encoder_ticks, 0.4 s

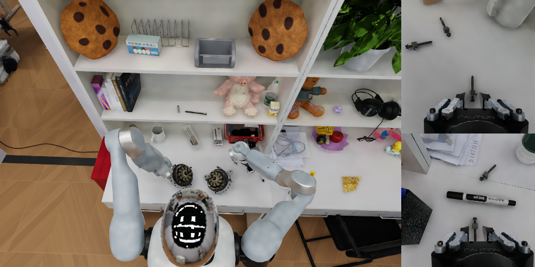R joints 5 49 -65 81 153 32 81, 525 -317 27, 10 -37 -93, -97 -26 0, 25. L joints -44 -78 136 -101 151 -27 -9, 523 229 26, 44 14 -89, 64 -74 21, 26. Camera -143 -26 1368, 57 2 -82, 5 -100 1
2100,2603,1306,2972,3789,2407,2967,25,1542,1164,3599,894,3767,1741,1949,26

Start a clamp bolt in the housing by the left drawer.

2090,2605,1306,2959,3791,2401,2955,26,1555,1154,3610,912,3756,1750,1961,26
